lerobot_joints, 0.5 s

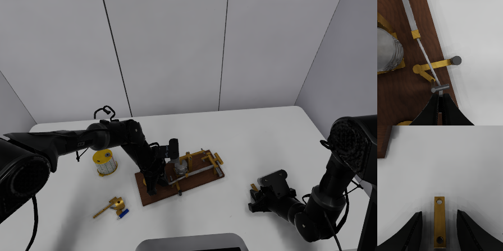R joints 3 119 -12 -9 -60 -4, 303 -248 12, 74 21 -64, 27 -96 0, 32. L joints -30 119 -79 -24 50 76, 331 43 60, -6 -35 -94, -100 1 6, 3. Camera -36 -13 635, 73 -4 -69, -7 -100 -1
{"right_j1.pos": 3.2, "right_j2.pos": 118.6, "right_j3.pos": -12.0, "right_j4.pos": -9.4, "right_j5.pos": -60.3, "right_j6.pos": -3.5, "right_grip.pos": 32, "left_j1.pos": -29.7, "left_j2.pos": 118.7, "left_j3.pos": -78.8, "left_j4.pos": -24.2, "left_j5.pos": 49.5, "left_j6.pos": 76.2, "left_grip.pos": 3}

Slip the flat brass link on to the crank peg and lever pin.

{"right_j1.pos": 3.2, "right_j2.pos": 118.5, "right_j3.pos": -12.6, "right_j4.pos": -9.5, "right_j5.pos": -59.6, "right_j6.pos": -3.4, "right_grip.pos": 0, "left_j1.pos": -29.7, "left_j2.pos": 118.7, "left_j3.pos": -78.8, "left_j4.pos": -24.2, "left_j5.pos": 49.5, "left_j6.pos": 76.2, "left_grip.pos": 0}
